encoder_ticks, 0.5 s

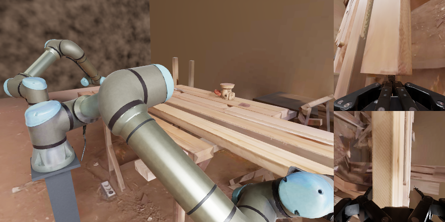R joints 19 -23 55 -160 -31 40, 624 -1026 76, 92 -2 -39, 39 4 92, 88. L joints 128 -31 79 -159 -134 -57, 650 748 -45, 63 -38 -67, -75 -10 -65, 0. Camera -16 -1124 463, 52 78 -34, 83 -56 0
2259,1789,2670,224,1698,2505,88,3507,1691,2946,235,521,1397,0

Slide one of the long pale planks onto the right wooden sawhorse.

2257,1794,2667,222,1698,2503,87,3507,1692,2942,237,518,1399,0
